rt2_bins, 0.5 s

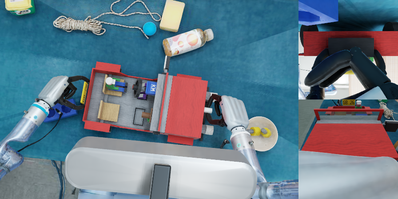R 377 -164 121, 2 86 -50, 100 -3 0, 15, tips -29 100 106, -50 113 131, -53 87 95, -55 85 65, -70 83 53. L 388 247 75, -5 -94 -34, 100 -5 0, 80, tips 28 86 132, 44 150 141, 38 76 82, 48 74 63, 62 70 51. Camera 222 6 1112, 17 2 -99, 12 -99 0

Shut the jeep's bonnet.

0 128 129 128 128 128 128 255 128 128 128 128 128 128 128 128 128 128 128 128 128 128 128 128 133 135 129 128 129 6 128 127 129 127 132 127 128 128 128 128 128 128 128 128 128
